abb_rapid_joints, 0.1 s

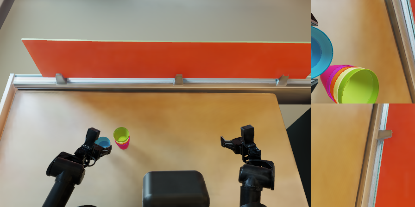R joints 10 -11 -16 -116 8 46 36, 468 -341 174, 80 21 -56, 27 -96 2, 107. L joints 8 40 -7 -111 29 48 -13, 441 280 112, 62 -32 -72, -45 -89 1, 77. Camera -26 55 1337, 49 -3 -87, -1 -100 2
T_ROB_R: MoveAbsJ [10.0,-10.5,-15.9,-115.7,7.6,45.7,36.4], vmax, fine, tool0;
T_ROB_R: g_MoveTo 106.6;
T_ROB_L: MoveAbsJ [8.0,39.9,-7.1,-110.6,28.7,47.9,-12.8], vmax, fine, tool0;
T_ROB_L: g_MoveTo 77.5;

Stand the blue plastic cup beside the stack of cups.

T_ROB_L: MoveAbsJ [2.8,39.4,-8.5,-103.5,27.6,45.7,-15.1], vmax, fine, tool0;
T_ROB_L: g_MoveTo 60.3;
